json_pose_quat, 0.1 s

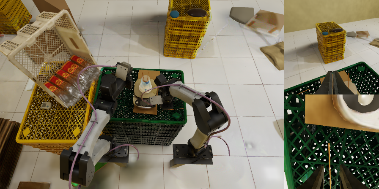R 254 -81 57, 1 1 -100, 100 8 1, 18. L 340 112 305, 89 -44 -13, -44 -90 0, 1. Camera -142 39 958, 46 2 -89, 2 -100 -1
{"right": {"position": [0.254, -0.081, 0.057], "rotation": [0.003, 0.678, 0.735, 0.007], "gripper": 0.018}, "left": {"position": [0.340, 0.112, 0.305], "rotation": [0.148, 0.733, -0.171, 0.641], "gripper": 0.001}}

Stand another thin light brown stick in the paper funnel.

{"right": {"position": [0.252, -0.081, 0.042], "rotation": [0.004, 0.680, 0.734, 0.009], "gripper": 0.019}, "left": {"gripper": 0.000}}
